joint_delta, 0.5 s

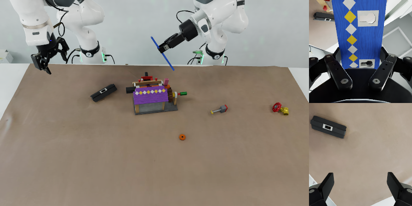R joints 15 -23 -14 -129 -6 107 -54, 441 -412 260, 1 1 -100, 86 -52 0, 88. L joints -34 -28 -10 -143 -85 150 -47, 399 13 324, 32 -83 -45, 84 2 55, 76. Camera 1073 -34 853, -60 3 -80, 2 100 3

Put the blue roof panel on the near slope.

R493508507497498503501500 L515497458504606549560460
